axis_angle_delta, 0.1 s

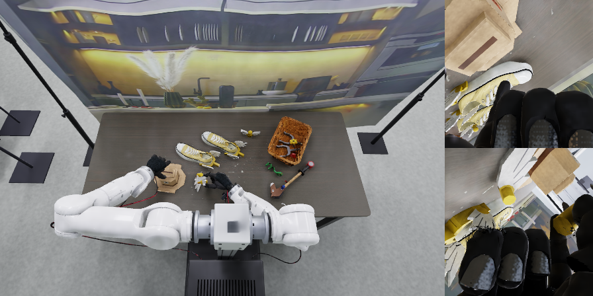R 301 117 103, -20 98 -3, -98 -21 -4, 17, tips 9 -144 199, 8 -164 192, 2 -128 109, 15 -127 98, 24 -125 89. L 360 340 134, -3 -20 -98, 99 -15 0, 59, tips -34 121 198, -23 194 194, -18 123 105, -6 123 92, 0 126 80. Camera -151 42 1347, 47 -2 -88, 0 -100 2

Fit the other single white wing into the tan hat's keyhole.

right position: 0.0 0.0 0.0; gripper: 0.0; thumb: -0.1 0.0 0.0; index: 0.0 0.0 0.0; little: 0.0 0.0 0.0
left position: 0.3 0.2 0.1; rotation: 0.97 -0.24 0.08 0.2; gripper: 6.1; thumb: 0.0 0.0 0.0; index: 0.0 0.0 0.0; ring: 0.0 0.0 0.0; little: 0.0 0.0 0.0
